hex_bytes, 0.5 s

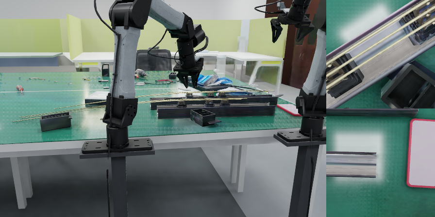R 483 25 1110, -6 88 47, 99 -1 14, 98. L 110 202 1072, 18 92 35, 90 -1 -44, 32. Camera 344, 0 27 96, 100 0 0

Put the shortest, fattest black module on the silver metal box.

8008008008008008000005E0B786E8B657F308CAAD
